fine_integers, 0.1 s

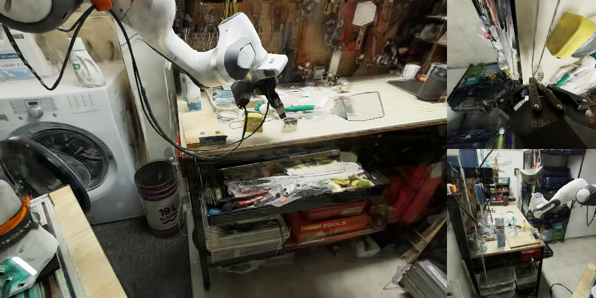R 777 -197 90, 46 -26 -85, 58 81 7, 4. Camera 164 -584 413, 55 62 -55, 74 -67 -2
77725,-19706,9007,8215,24535,-1399,448

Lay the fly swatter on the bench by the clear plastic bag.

82852,-21723,9985,7473,24592,-987,0
